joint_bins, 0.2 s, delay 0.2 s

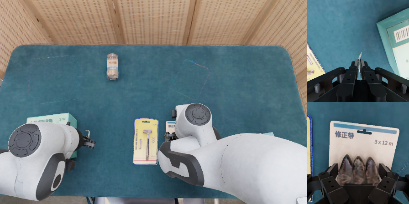R joints 10 20 6 -145 -4 165 -35, 433 -109 19, 0 2 -100, 17 -98 -2, 77. L joints -19 -13 24 -169 10 169 143, 377 249 125, 21 -4 -98, 21 98 0, 4. Camera 245 -13 876, 37 3 -93, 9 -100 0

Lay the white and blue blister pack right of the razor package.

125 116 131 126 131 119 126 255 128 128 128 128 128 128 128 0
